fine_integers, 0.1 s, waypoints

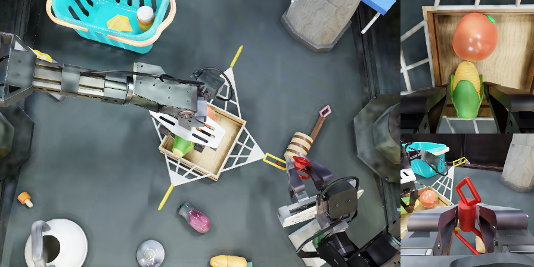R -88 -202 138, 92 32 -23, 33 -95 -1, 18. L -6 14 35, 0 3 -100, -47 -88 -2, 41. Camera -242 -14 848, 29 0 -96, 0 -100 0
-8768,-20231,13824,-22815,-3742,-18003,1809,-640,1385,3466,-30219,7627,142,4137

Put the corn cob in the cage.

-8783,-20206,13798,-22889,-3715,-17963,0,-394,1175,4469,-30412,7536,125,5091
